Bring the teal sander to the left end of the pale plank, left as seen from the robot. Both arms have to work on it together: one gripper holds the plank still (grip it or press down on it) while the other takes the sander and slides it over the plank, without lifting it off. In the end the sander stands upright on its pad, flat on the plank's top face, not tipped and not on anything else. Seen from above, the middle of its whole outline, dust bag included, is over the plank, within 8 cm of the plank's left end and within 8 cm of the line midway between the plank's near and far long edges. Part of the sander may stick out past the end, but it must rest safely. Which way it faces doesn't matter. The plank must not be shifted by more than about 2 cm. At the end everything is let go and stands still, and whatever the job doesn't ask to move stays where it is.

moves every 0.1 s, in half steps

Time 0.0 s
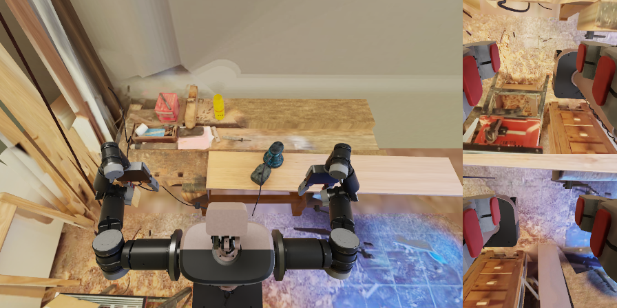C560 R609797365502600499600498498105e629744341 L394794368500600503600500501105e372741342

R499498506503506503488 L510500508501498498490
R500496510504512507490 L525496517503496497492
R498494519505524513500e546486479 L540496530505494495495e495478503
R498494527509534519500e560486469 L553494541506490490492e497476505
R506492534509542522500 L562494551506486490500
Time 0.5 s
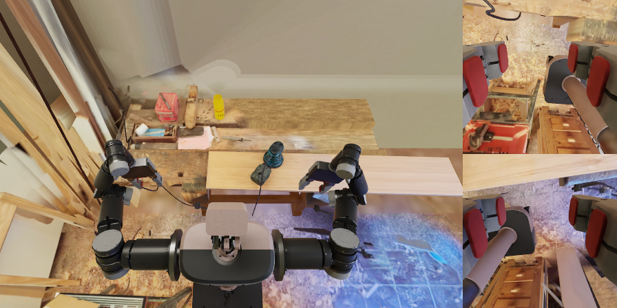C560 R608796370491599506597510477091e636743337 L403794375504600507599495509086e373739343

R500492541509548529500 L580496559507486488493
R496492544508552533500 L585498562507484488484
R498496544506550534500e529526464 L583498562507484488500
R496498544502548534500 L585500562507484486494
R498500542499548537500 L583502562507484486492
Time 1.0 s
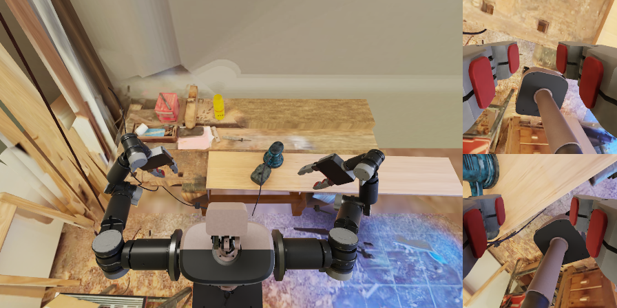C560 R606795383466592522567540437094e642750329 L424794393514598516595482525059e384738347

R494500543497546540500 L583504562507484486500
R494502545495546540500 L585504562506484484492
R494504545493544541500 L584508560506484484487e551514506
R492506543492540543500 L584512560505484485494e552516504
R491506541488538544500 L586516560505486485496
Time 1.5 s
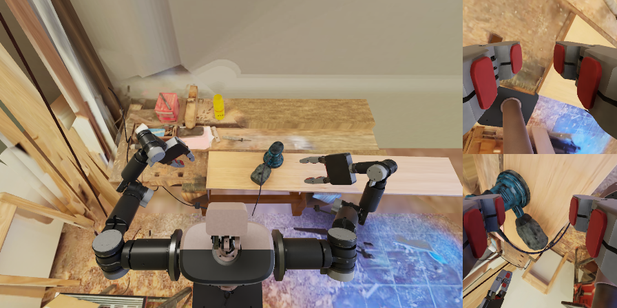C560 R603795395445576535516551416092e641760323 L446797411525594525586467539042e395741349

R492508543486538546500 L584518560505486485491
R492508543484534547500 L579524557504486483492
R491510541483532547500 L579526557504486483495
R490510544481530550500 L579532557502486483496
R490512544481528550500 L577538556502486483491
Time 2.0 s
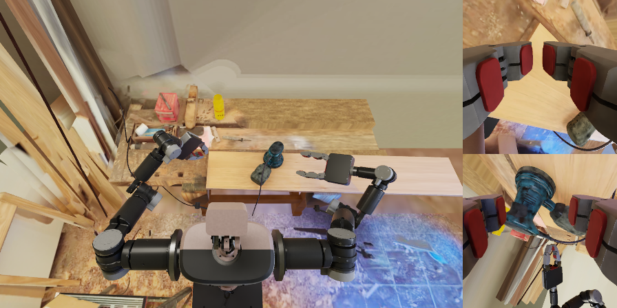C560 R601798408428553545468532411093e637766321 L467805428535588533573452549020e404744348

R491510539482524545500 L569540547503486485500
R492508535482520543500 L561540541503488485500
R494508528484514535500 L549534532501492487500
R497506521488510528500 L539530524500494490500
R500502516493508520500 L529520518501496494500
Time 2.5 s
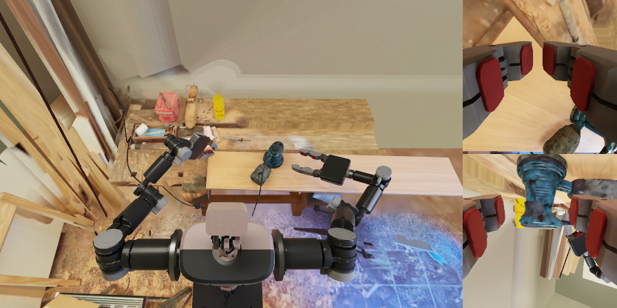C560 R598801415420534549448503414092e637764323 L479815438541583538562444555021e411748347

R501502512495506514500 L521514509501496496500
R501500506498502507500 L514504505
R504496501 L508500498
R504496501 L506496499
R502498501 L506494501
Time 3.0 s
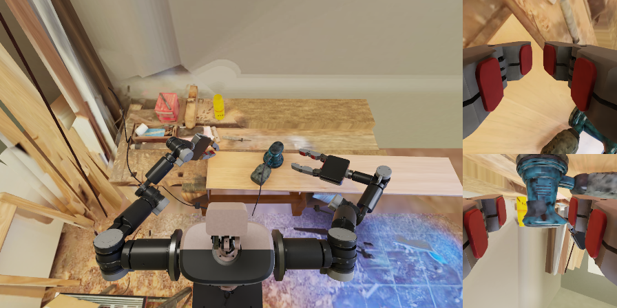C560 R597802416419532550447498415093e638762324 L480818439541582539560443556022e412749346

R502496501 L506494501
R504498501 L506496499
R504498501 L506496499
L506494499
R502496501 L506494501
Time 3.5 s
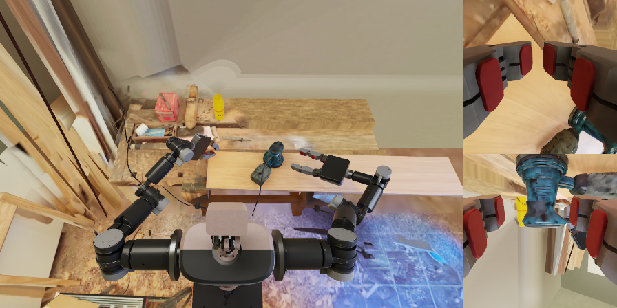C560 R597802416419532550447499415093e638762324 L480817439541582539560443556021e412749346

R502496501 L506494501
R504498501 L508494500
R504498501 L506496499
R504498501 L506494499
R502496501 L506494501
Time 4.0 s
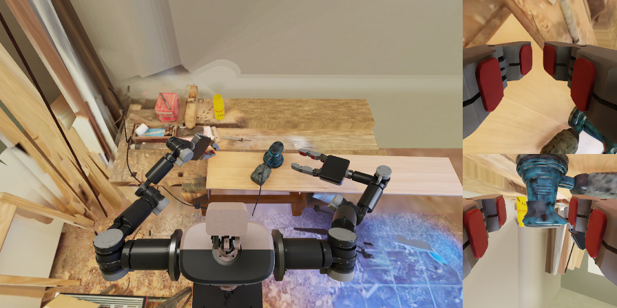C560 R597802416419532550447499415093e638762324 L480817439541582539560443556022e412749346

R502496500 L506494501
L506494499
R504498501 L506496499
R504498501 L506496501
R502498501 L506494501
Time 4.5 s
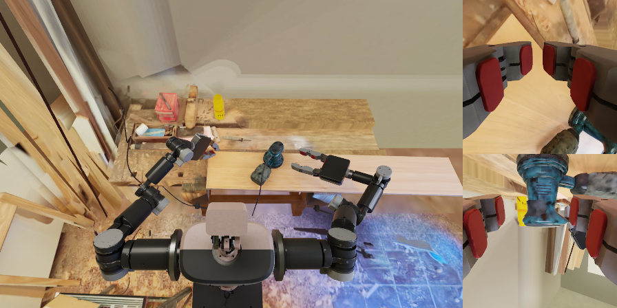C560 R597801416419532550447499415092e638762324 L480818439541582539560443556021e412749346

R502496501 L506494499
R504496501 L506494499
R504498501 L506494501
R502498501 L506496501
R502498501 L504496499
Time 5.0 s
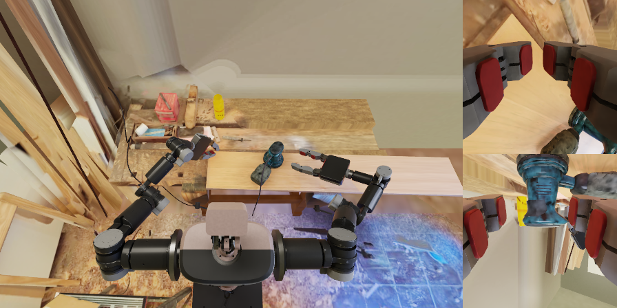C560 R598801416419532550447499415093e638762324 L480818439541582539560443556021e412749346

R504496501 L506494499
R504496501 L506496499
R504498501 L506494501
L506496501
R502496501 L506496499
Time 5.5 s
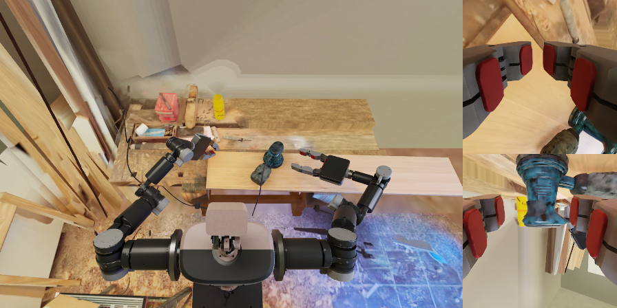C560 R597802416419532550447498415093e638762324 L480817439541582539560443556021e412749346

R502496501 L506494499
L506494501
L506494501
R504498501 L504496499
L506496499
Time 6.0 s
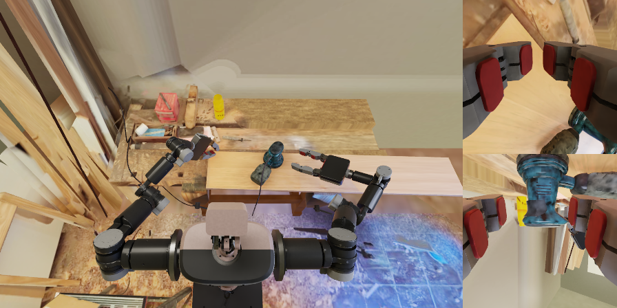C560 R597801416419532550447499415093e638762324 L480817439541582539560443556021e412749346

L506494499
L506494499
L506494501
L506496501
L506496499
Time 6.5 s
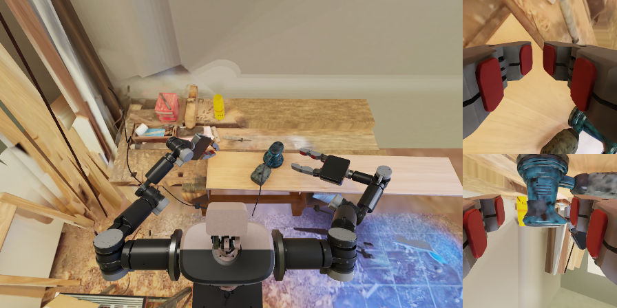C560 R598801416419532550447499415093e638762324 L480817439541582539560443556021e412749346

L506494499
L506494501
L506494501
L506494499
L506496499
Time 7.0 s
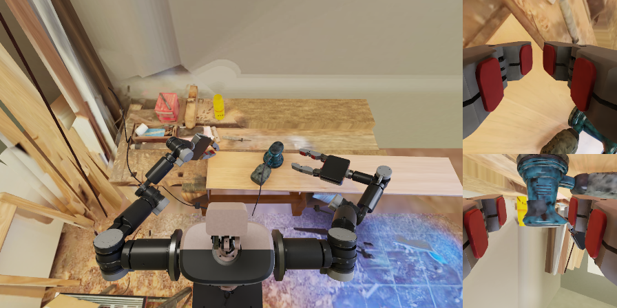C560 R598801416419532550447499415093e638762324 L480817439541582539560443556021e412749346

L508496500
L506494501
L506494499
L506496499
L506496501
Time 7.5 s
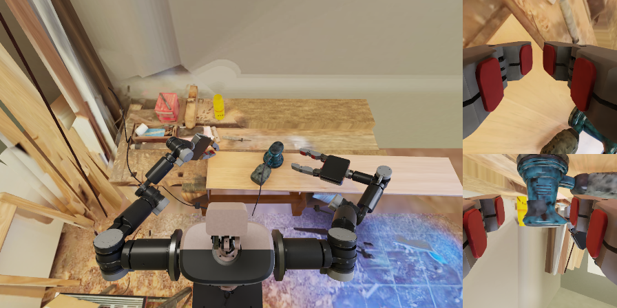C560 R598801416419532550447499415093e638762324 L480817439541582539560443556021e412749346

L506494501
L506492499
L506494499
L506496501
L506496501
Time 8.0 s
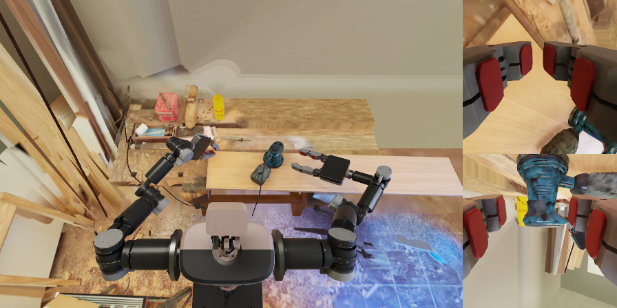C560 R598801416419532550447499415093e638762324 L480817439541582539560443556021e412749346

L506494499
L506494499
L506496499
L506496501
L506496501
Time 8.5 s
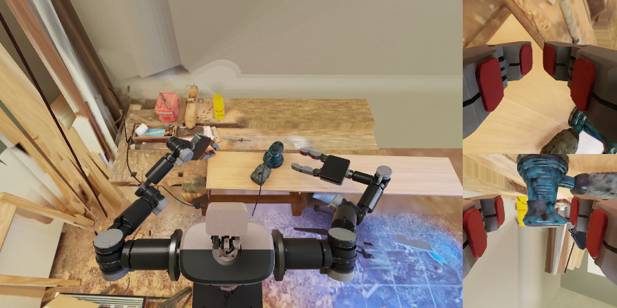C560 R598801416419532550447499415093e638762324 L480817439541582539560443556021e412749346

L504494499
L506494499
L506496499
L506494501
L506494501
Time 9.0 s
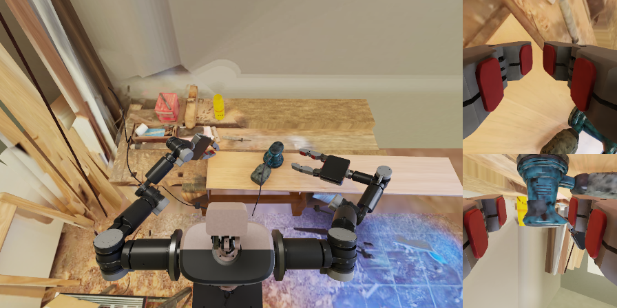C560 R598801416419532550447499415093e638762324 L480817439541582539560443556021e412749346

L506494499
L506496499
L506496501
L506494501
L506494499
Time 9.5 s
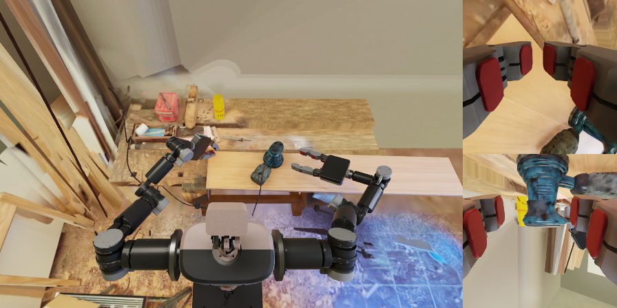C560 R598801416419532550447499415093e638762324 L480817439541582539560443556021e412749346

L506494499
L506494501
L506496501
L506496499
L506494499
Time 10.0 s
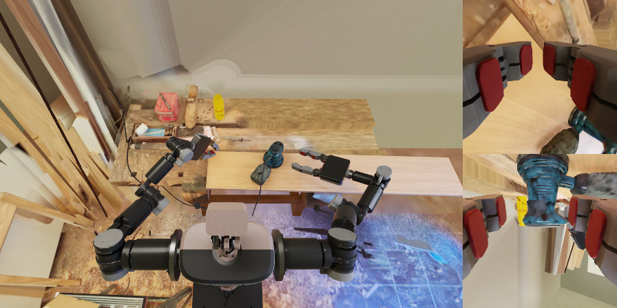C560 R598801416419532550447499415093e638762324 L480817439541582539560443556021e412749346

L506494501
L506496501
L506494499
L506494499
L506496499
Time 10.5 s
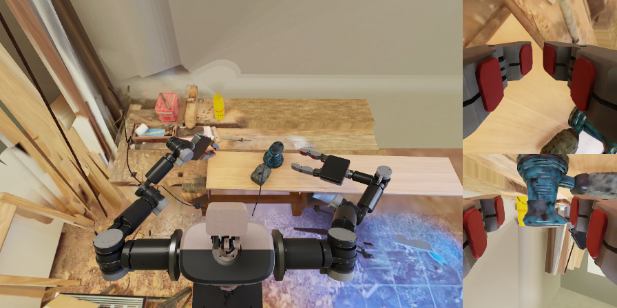C560 R598801416419532550447499415093e638762324 L480817439541582539560443556021e412749346

L506494501
L506494501
L506496499
L506496499
L506496501
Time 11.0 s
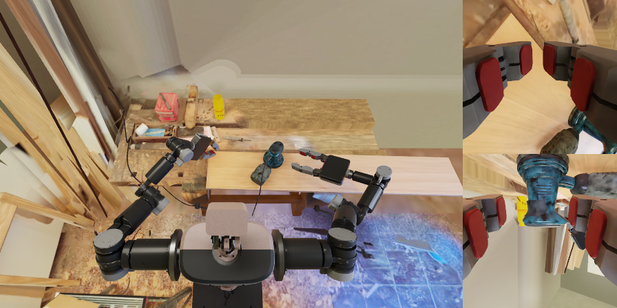C560 R598801416419532550447499415093e638762324 L480817439541582539560443556021e412749346

L506494501
L506494499
L506494499
L506494501
L506494501
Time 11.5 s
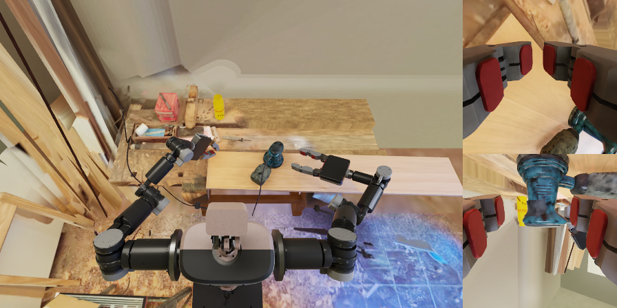C560 R598801416419532550447499415093e638762324 L480817439541582539560443556021e412749346

L506494499
L506496499
L506496501
L506494501
L506494501
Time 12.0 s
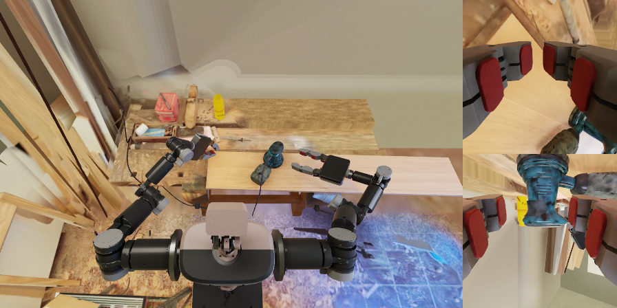C560 R598801416419532550447499415092e638762324 L480817439541582539560443556021e412749346

L506496499
L506496499
L506494499
L506494501
L506494501
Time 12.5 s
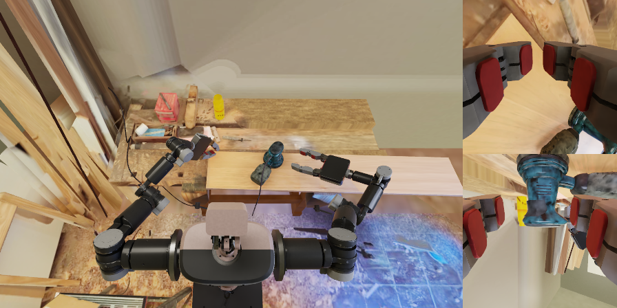C560 R598801416419532550447499415094e638762324 L480817439541582539560443556021e412749346

L506494499
L506496499
L506496499
L506494501
L506494501
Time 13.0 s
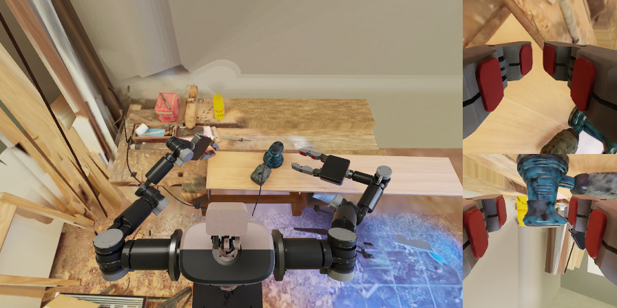C560 R598801416419532550447499415092e638762324 L480817439541582539560443556021e412749346

L506494499
L506496499
L506496501
L506494501
L504494499
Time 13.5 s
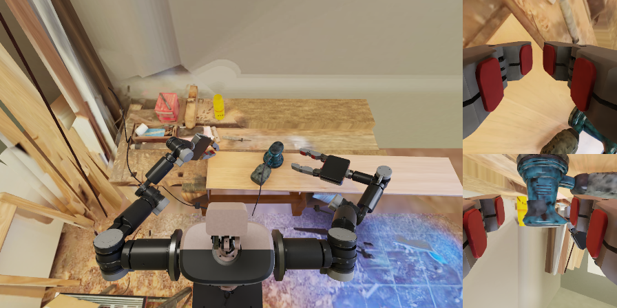C560 R598801416419532550447499415093e638762324 L480817439541582539560443556021e412749346

L506494499
L506496501
L506494501
R491506504 L502498500
R483510506 L500502502
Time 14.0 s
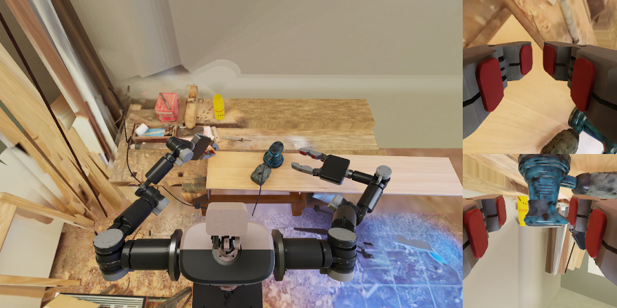C560 R597802417420531550447500415092e637762324 L480817439541582539560443556021e411749346

R470518511 L495506503
R459526516 L489512505
R455524519 L489516505
R454520521502500501500 L491514504
R454516523 L492516502
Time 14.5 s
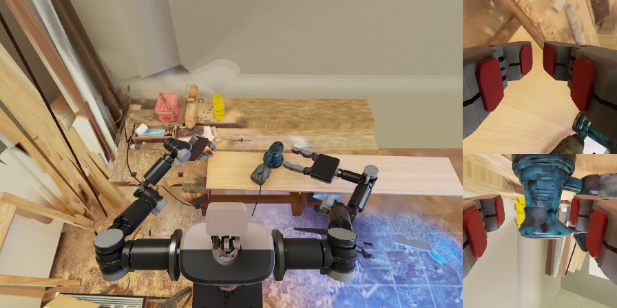C560 R587807423420531551446500416094e631767325 L476822440541582540560443556021e409751346

R452512524 L496518501
R463506519 L500514500500502498500
R475502514 L502510501
R479502513 L502506501
R478502511 L504504499
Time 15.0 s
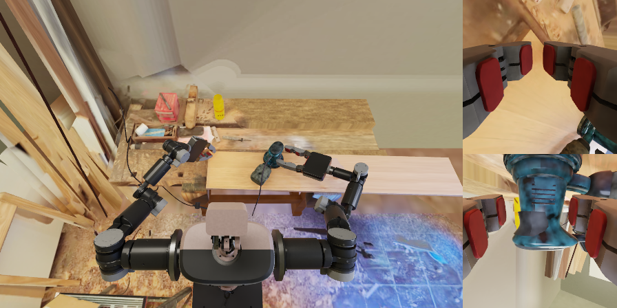C560 R578809427420531551447500416092e626769327 L475826441542582539560443556021e408753345

R478500511 L506500501
R479500513 L506496501
R477500514 L506494499
R477498514 L506494499
R483498508 L506494501
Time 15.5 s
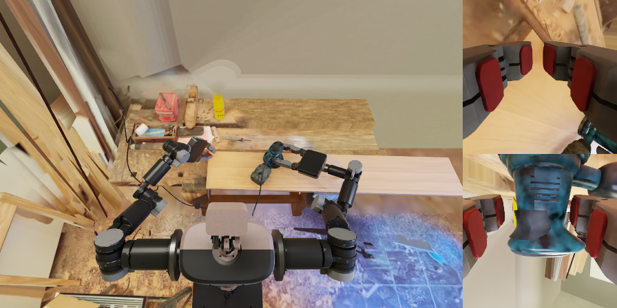C560 R573809430420531551447500415094e623769329 L475827441542582539560443556021e408753345

R489498505 L506496501
R495500503 L506494501
L506494501
L506494501
L506496501
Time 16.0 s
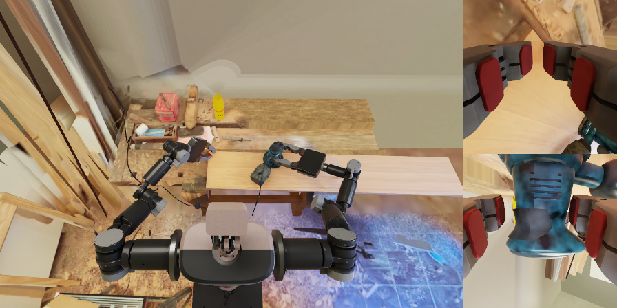C560 R572809431420531551447500416093e622769329 L474827440542582539560443556021e408753345

L506496501
L506494501
L506494499
L506494499
L504496501
L506496501
L506494501
L506494501
L506494501
L506496501
L506494501
L504496499
L504498499
hold
L502502501
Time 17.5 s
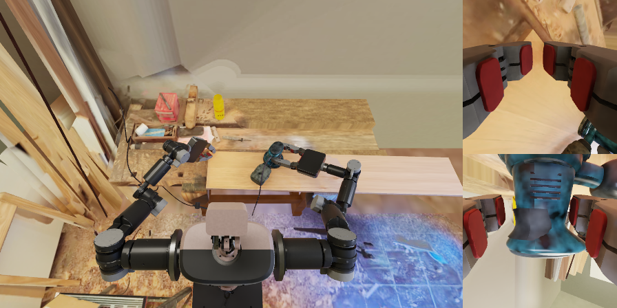C560 R572809431420531551447500415093e622769329 L475827441542582539560443556021e408753345

L504504499
L504502499
L504502499
L504502499
L512508499
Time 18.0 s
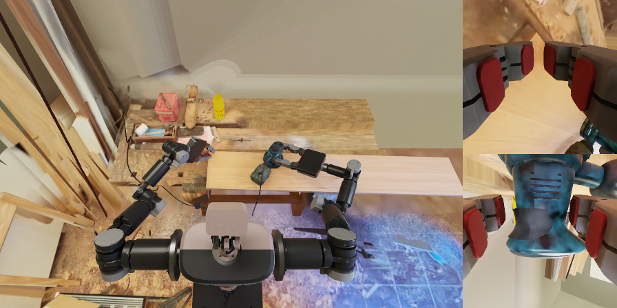C560 R572809431420531551447500415093e622769329 L472827440540583539561444556021e408754345

L518506500e506494501
L536508504501504494500e515490503
L514504499
L516508496
L532508495499504496500e515494501
